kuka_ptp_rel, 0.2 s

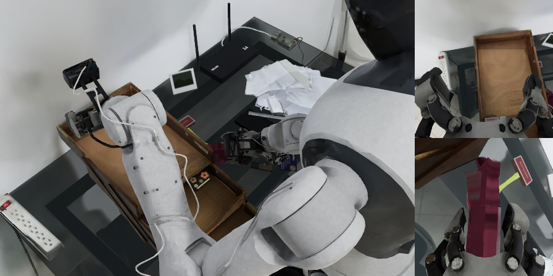R joints -86 -66 53 -99 -103 -4 31, 412 -64 42, 72 36 -59, 66 -60 45, 66. L joints 54 -68 -82 -112 64 8 -80, 558 243 358, 79 -12 -60, -16 -99 -1, 120. Camera -110 595 1137, 42 -47 -78, -74 -67 0

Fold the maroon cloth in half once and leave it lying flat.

R: PTP_REL {A1 -0.88, A2 0.98, A3 1.00, A4 -1.43, A5 1.81, A6 -0.75, A7 0.04}
R: GRIP(60.4)
